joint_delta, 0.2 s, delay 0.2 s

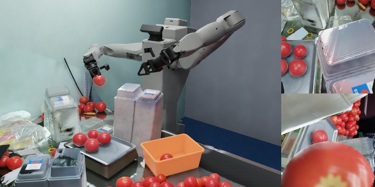R joints -52 -83 53 127 -17 14 35, 479 -171 369, 34 83 -44, 50 23 83, 70. L joints -7 132 5 -112 93 -4 56, 497 220 498, 12 -80 -59, -99 -8 -10, 89. Torso joints -306. Base. Head 0 54. Camera 1647 1143 913, -73 -60 -34, -64 77 0

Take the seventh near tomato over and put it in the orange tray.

R538561434488526524504489 L489495552481538541462501 B500500500
